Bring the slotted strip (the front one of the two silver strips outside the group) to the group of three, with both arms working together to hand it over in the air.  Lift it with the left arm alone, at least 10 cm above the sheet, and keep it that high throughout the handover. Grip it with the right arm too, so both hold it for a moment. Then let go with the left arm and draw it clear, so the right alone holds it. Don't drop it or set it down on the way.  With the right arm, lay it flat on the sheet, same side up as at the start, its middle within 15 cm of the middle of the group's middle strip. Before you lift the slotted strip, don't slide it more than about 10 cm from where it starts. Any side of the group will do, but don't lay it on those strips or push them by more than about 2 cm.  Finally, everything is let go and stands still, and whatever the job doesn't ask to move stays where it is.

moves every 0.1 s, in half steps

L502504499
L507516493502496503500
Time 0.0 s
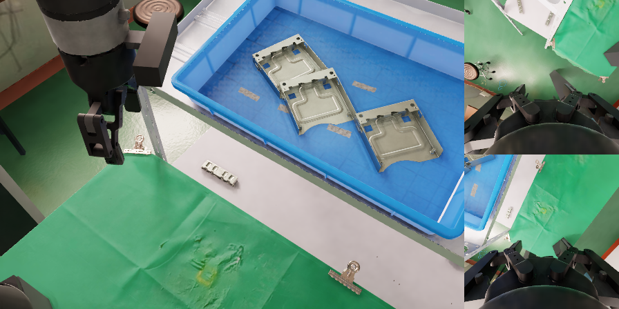C553 R462601333499600499490499401085 L391601437498600501487501401085

L516534484503490505500
L526558475507484510500
L535582462511478512500
L540602451515474514500
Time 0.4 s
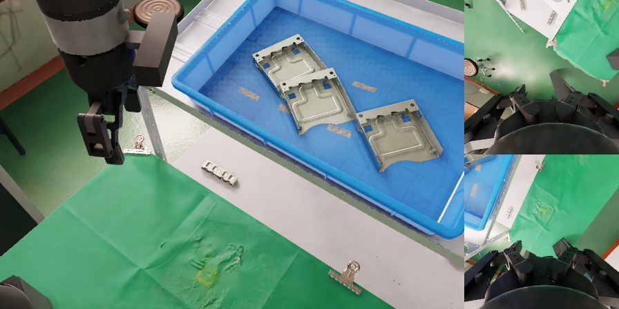C553 R462601333499600499490499401085 L394606434495600504492503400085

L542620440519470514500
L540634431523466513500
L536644425529464511500
L530650419533462509500
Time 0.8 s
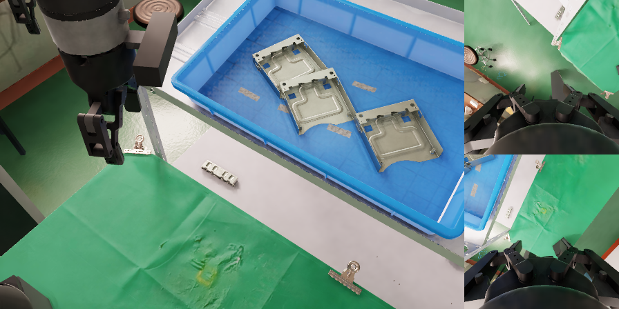C553 R462601333499600499490499401085 L399621426489599511506512401085

L520650419536462507500
L511648420537464501500
L502640424538464499500
L494632431537468494500
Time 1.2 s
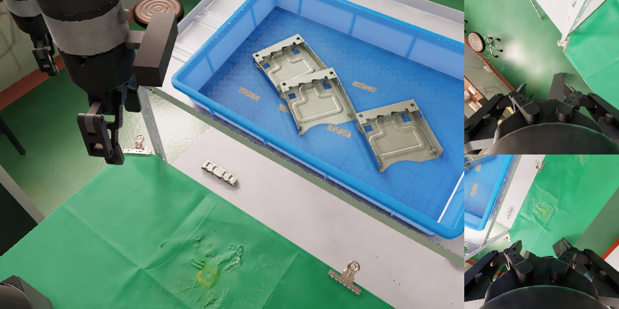C553 R462601333499600499490499401085 L402638416485596524521527406085

L487618439536470492500
L484604448534474489500
L482588459530478487500
L484570470524484489500
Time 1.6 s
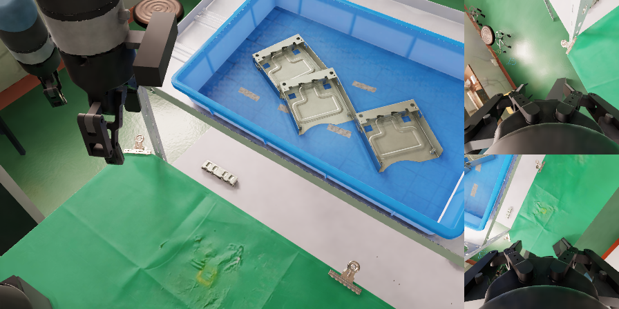C553 R462601333499600499490499401085 L401651410485592535532538413085

L487552480518488490500
L489534488511492495500
L491520494508496497500
L494512499
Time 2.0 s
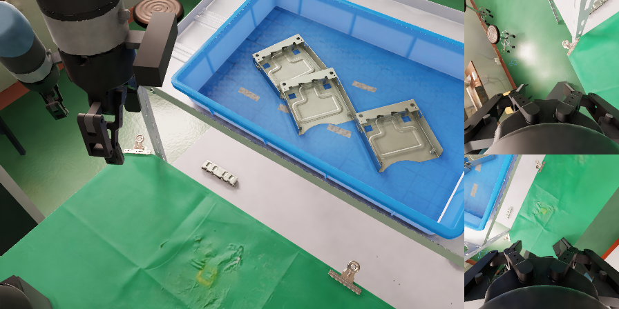C553 R462601333499600499490499401085 L400656407487591540537542417085

L496506501
L497504502
L497504502
L497504502
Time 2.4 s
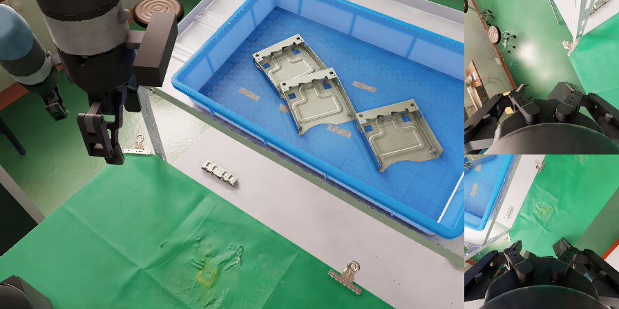C553 R462601333499600499490499401085 L400656407487590541537542417085

L497502502
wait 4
L503500498
L517498496503494498500
L537496490508488494500
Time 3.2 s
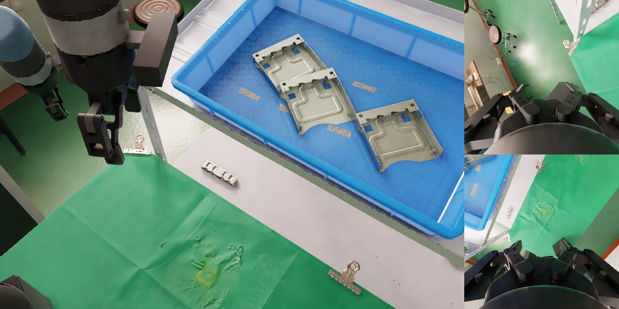C553 R462601333499600499490499401085 L400657408487590541538543418085

L561496483515480490500
L587496475520472484500
L613500467527464479500
L634508459533458473500
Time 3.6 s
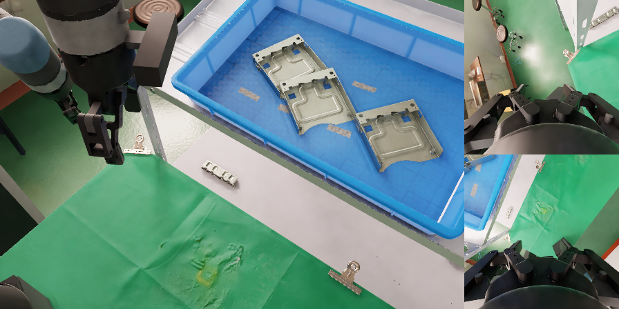C553 R462601333499600499490499401085 L409656405487587547549547426085

L652518450536454468500
L666532443540452463500
L676548436541452457500
L682564430542452452500
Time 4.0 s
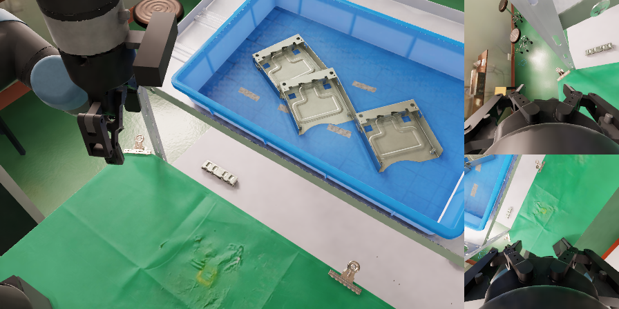C553 R462601333499600499490499401085 L428659399488580558568549446085

L682582427542452448500
L679598425542454445500
L670610426541458443500
L658620427538462443500
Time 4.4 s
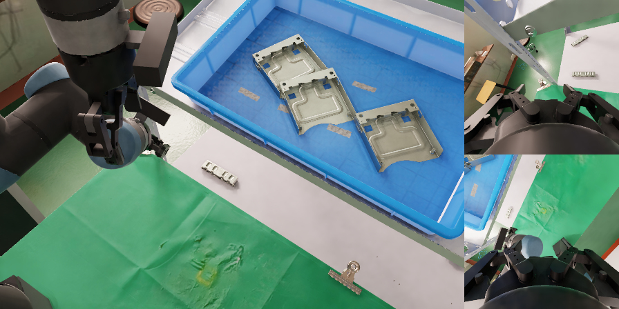C553 R462601333499600499490499401085 L449670390493571570587539469085

L643626432535466445500
L626626436531472445500
L607622444527476450500
L588610455521482457500
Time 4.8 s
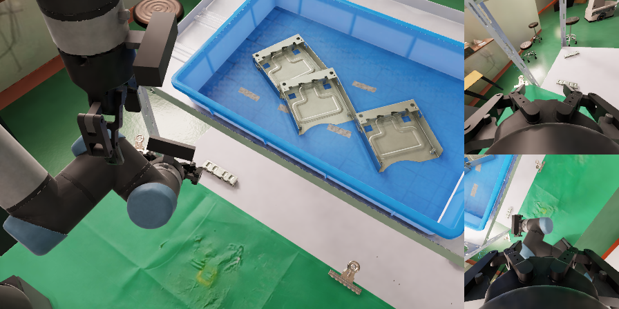C553 R462601333499600499490499401085 L465685383498562579596522485085

L569592463517486464500
L550570474512490475500
L531546481508494483500
L519526489503496491500
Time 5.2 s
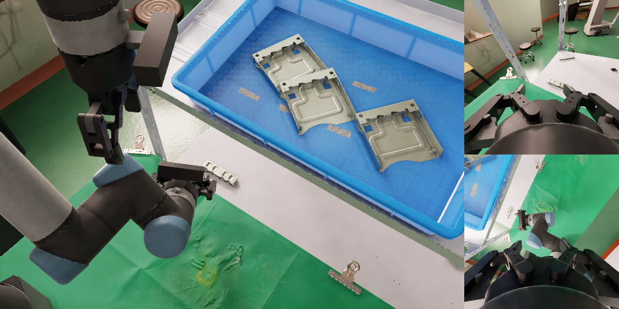C553 R462601333499600499490499401085 L471694379501557582599511491085

L510514493
L505506497
L503504498
L503502498
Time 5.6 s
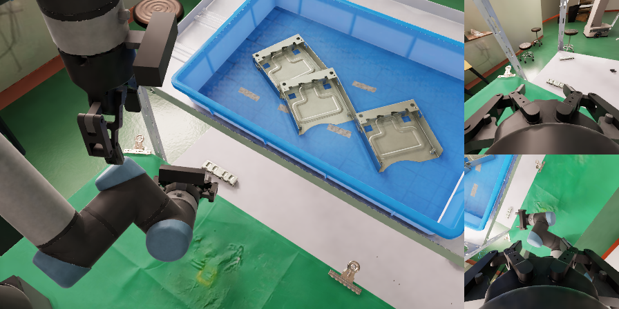C553 R462601333499600499490499401085 L472695379502557582599509492085

hold
hold
hold
hold
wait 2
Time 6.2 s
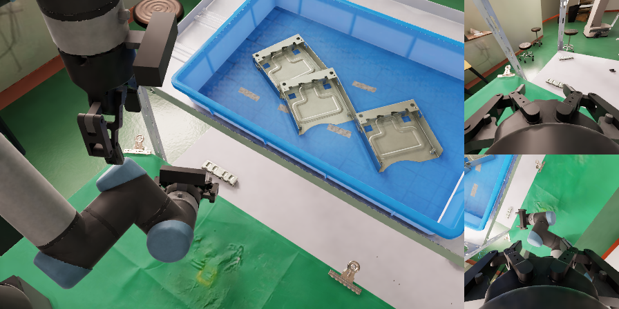C553 R462601333499600499490499401085 L472695379502557582599509492085

R500502500500500500474 L501504512499500498474
R503502501500498500474 L504506524498498494474
R504506502499494498474 L506508534497498492474
R507508503501492497490 L508510543496498491490
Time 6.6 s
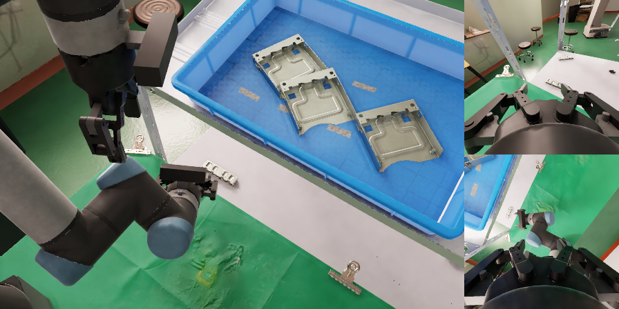C553 R462601333499600499491499400065 L473696381503557582599507492067

R513514505498486494488 L508510548495498489485
R516518506498482494500 L509510549495496489500
R523524509499476491500 L509508549495496489500
R526526509498474489500 L509508549493496490500
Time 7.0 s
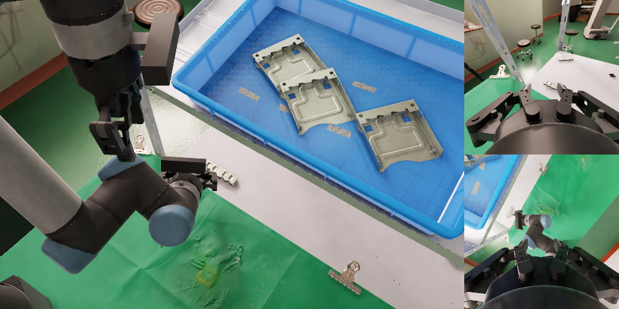C553 R463603334502600498498498400059 L474697386504559581600502493060

R527528511498472489500 L509508549492496488500
R527530511497470488500 L509508549492496488500
R527530511497470488500 L511508548494496487500
R529532511497468488500 L511506548494496487500
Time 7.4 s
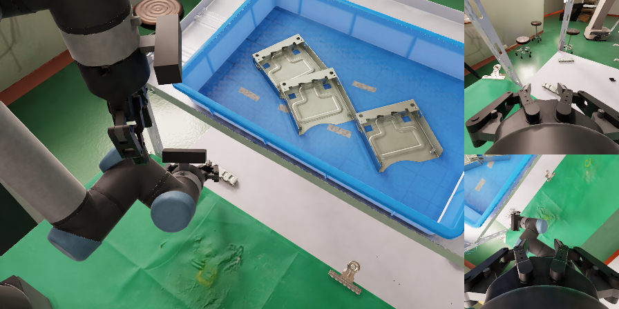C553 R467606335507600498509497400059 L475699391506561579600497495060

R529532511497470488500 L511508548494496487500
R529532511498470489500 L510508551494496487500
R529530511498470489500 L509510549492496488500
R528530513498470489500 L509512549493494490500
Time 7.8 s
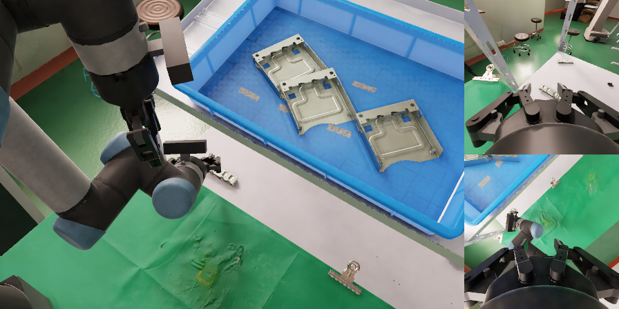C553 R470610337512599498522495402059 L477700397508563577600492497060

R528530513495468489500 L509514549493494490500
R528530513495468489500 L509516549493494490500
R528532513495468489500 L509518549492494488500
R529532511497470488500 L509520549492492488500
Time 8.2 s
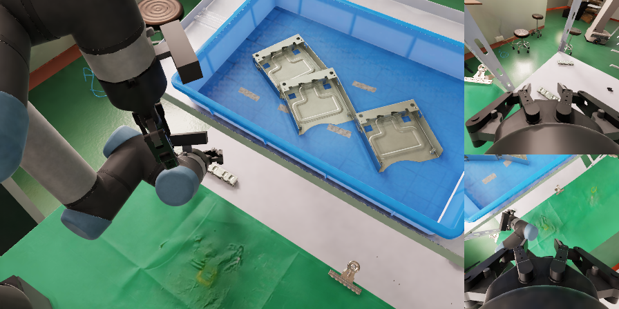C553 R474614338517599498534492406059 L478702402509565575599487500060

R529532511497470488500 L508520548492492488500
R529530511497470488500 L508522548492492488500
R527530511497470488500 L507524546492490488500
R527530511497470488500 L507526546489490488500
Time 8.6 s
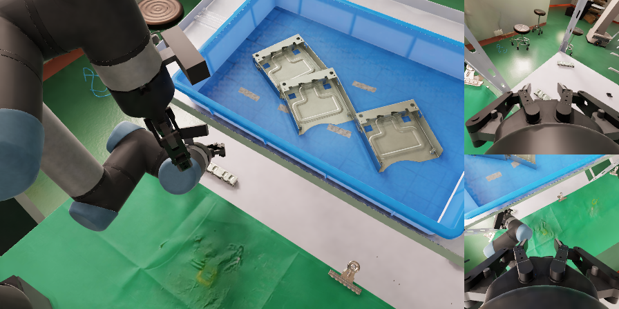C553 R477617339522598499545489411059 L480704407510567573598482504060

R528530513497468488500 L508526543489488488500
R528532513497468488500 L508528543489488488500
R528532513495468489500 L508532540488486489500
R528532513495468489500 L509534538487484487500
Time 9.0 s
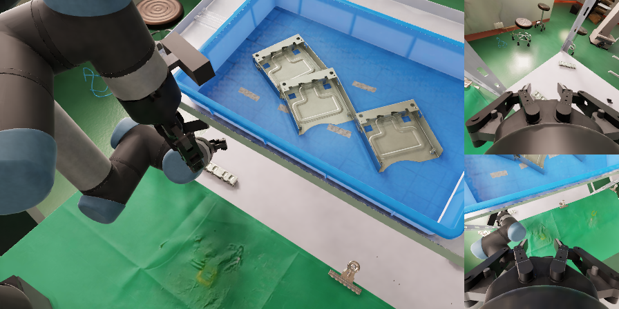C553 R481621341527596501555485418059 L481707412510570571597477509060

R528532513495468489500 L511536534485482488500
R528530513497468488500 L511538531482480488500
R528530513497468488500 L514540527480478489500
R528530513497468488500 L513542523479476490500
